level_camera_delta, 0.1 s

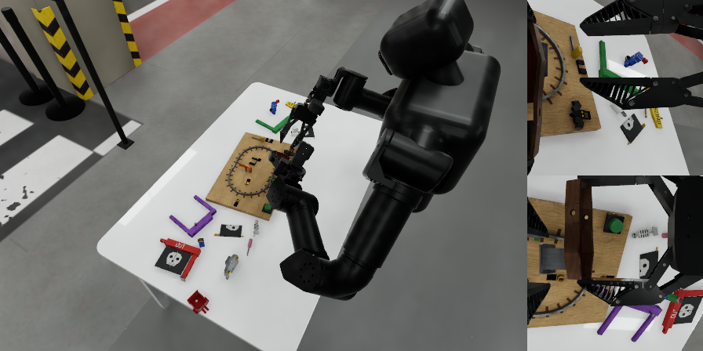R 86 850 841, -49 77 -41, -87 -41 27, 38. L 89 892 809, 4 49 87, 87 41 -27, 96. Camera 1082, 0 78 63, 100 0 0

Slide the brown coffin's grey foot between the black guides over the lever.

R494511494500500500500 L500500500500500500459
